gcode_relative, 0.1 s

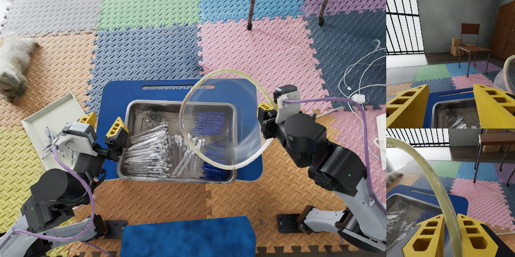R 294 -197 257, 88 26 -39, 26 -96 -5, 14. L 243 202 329, 97 -25 2, -25 -97 6, 59. Camera 4 -25 871, 36 4 -93, -3 -100 -5

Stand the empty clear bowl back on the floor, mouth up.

T1 G91 G1 X1.5 Y-30.8 Z-6.9 A0.9 B2.3 C-1.4 S0.3
T2 G91 G1 X3.0 Y20.6 Z-15.7 A0.7 B3.8 C1.2 S59.6
